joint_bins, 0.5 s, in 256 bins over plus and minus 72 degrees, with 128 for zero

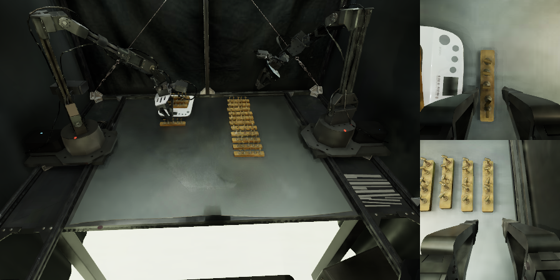R joints -77 12 22 48 54 -103, 363 -251 89, 2 64 -77, 100 -3 0, 27. L joints 32 1 39 -16 38 47, 164 165 46, -1 -30 -95, -100 0 1, 28. Camera -696 24 588, 79 -3 -62, -4 -100 -1

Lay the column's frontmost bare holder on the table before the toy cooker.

128 128 128 128 128 128 126 108 137 114 138 129 101 154
